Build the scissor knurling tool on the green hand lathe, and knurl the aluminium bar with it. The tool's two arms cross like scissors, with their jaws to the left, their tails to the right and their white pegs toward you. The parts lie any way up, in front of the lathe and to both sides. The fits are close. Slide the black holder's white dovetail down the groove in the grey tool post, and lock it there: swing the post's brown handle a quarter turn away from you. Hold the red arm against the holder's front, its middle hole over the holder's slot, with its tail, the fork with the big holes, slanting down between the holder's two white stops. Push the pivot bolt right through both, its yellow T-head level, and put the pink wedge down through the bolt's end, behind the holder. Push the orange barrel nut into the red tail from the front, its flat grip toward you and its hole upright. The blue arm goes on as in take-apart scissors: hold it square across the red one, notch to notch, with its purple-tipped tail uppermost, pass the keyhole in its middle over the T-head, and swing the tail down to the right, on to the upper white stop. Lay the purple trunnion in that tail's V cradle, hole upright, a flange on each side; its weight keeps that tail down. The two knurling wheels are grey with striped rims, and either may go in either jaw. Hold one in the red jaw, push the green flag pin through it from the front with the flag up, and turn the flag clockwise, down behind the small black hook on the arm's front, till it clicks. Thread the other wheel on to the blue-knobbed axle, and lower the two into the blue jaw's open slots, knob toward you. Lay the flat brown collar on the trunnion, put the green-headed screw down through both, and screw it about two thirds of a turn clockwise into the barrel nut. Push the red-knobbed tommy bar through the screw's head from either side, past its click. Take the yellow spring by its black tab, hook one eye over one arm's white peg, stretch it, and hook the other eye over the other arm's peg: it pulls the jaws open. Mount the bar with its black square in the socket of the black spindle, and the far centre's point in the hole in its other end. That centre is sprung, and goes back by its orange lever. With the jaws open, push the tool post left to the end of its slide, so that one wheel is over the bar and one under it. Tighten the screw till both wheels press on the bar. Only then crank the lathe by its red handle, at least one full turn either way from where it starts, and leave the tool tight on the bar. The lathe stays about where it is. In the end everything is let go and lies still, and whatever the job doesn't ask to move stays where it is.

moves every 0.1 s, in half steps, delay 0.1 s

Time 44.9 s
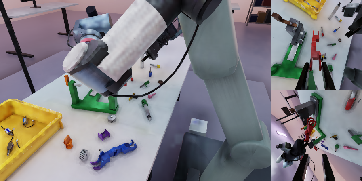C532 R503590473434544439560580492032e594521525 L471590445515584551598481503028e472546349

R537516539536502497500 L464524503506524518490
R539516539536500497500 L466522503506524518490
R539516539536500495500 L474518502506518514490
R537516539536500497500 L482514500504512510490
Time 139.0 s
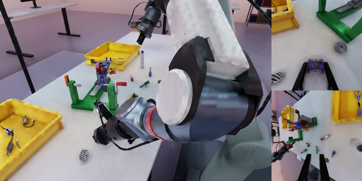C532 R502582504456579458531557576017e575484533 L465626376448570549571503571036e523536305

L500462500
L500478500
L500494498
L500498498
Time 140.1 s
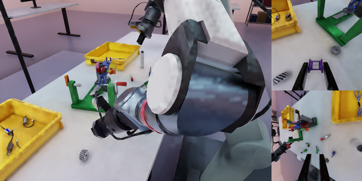C532 R502582504456579458531557576017e575484533 L465618378450571550572503569036e517530302

L483426568500526500490
L477416576500528502490
L477416578500528500490
L475416580498530502490
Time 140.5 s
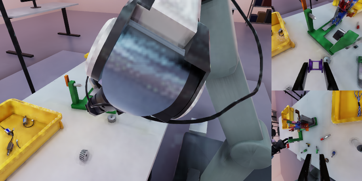C532 R502582504456579458531557576017e575484533 L462603391460571558583502556036e498521303

L478418584498530502490
L482428594500530502490
L482436602502530502490
L490450610502530502490
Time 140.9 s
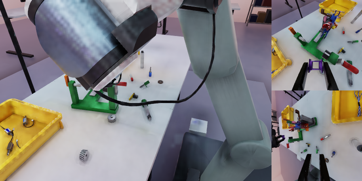C532 R502582504456579458531557576017e575484533 L458589409474572564593502536036e480514311

L492462616502530502490
L500478622502528500490
L502486622502526502490e450544595
L510490622500528500490e456540601
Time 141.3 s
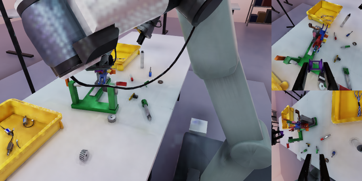C532 R502582504456579458531557576017e575484533 L457583432488573568599502516036e466518327

L510492620500528498490
L508490622502528500490
L506490620502526500490
L508490614500526500490
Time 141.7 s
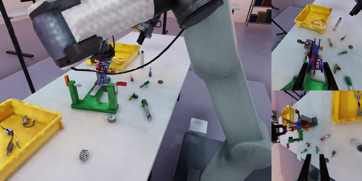C532 R502582504456579458531557576017e575484533 L459582457502573568600501495036e459523349

L508492608500524500490
L505510572500516500490e505520574
L505526538500508500490e513528540
L504522514
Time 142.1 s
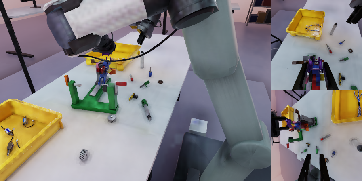C532 R502582504456579458531557576017e575484533 L460583474512573567598502481036e457525367

L502506506
hold
hold
hold
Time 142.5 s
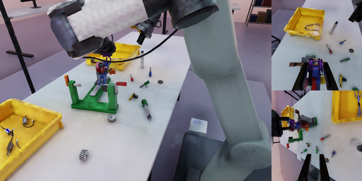C532 R502582504456579458531557576017e575484533 L460585475513573567598501480036e458527369

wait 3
L500502500
L500506500502500504490
L500510500
L502514498
L500510498
L500504498
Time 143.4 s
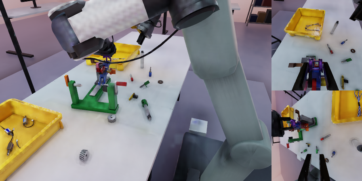C532 R502582504456579458531557576017e575484533 L460586476512573568598503480036e459528369

hold
hold
L500502498
L500504496498500496490
L500504498
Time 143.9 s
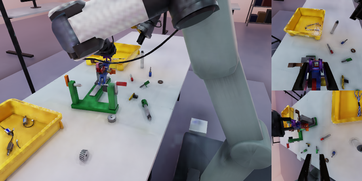C532 R502582504456579458531557576017e575484533 L461587475512573568598502480036e459528369

L498504500
L502504500
L502506500
L500504500
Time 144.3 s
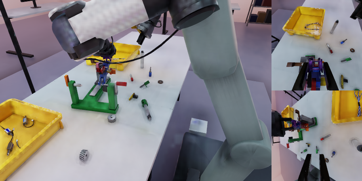C532 R502582504456579458531557576017e575484533 L460588475513573567598501480036e459528369

L500504500
L500504500
L502506500
L502506500
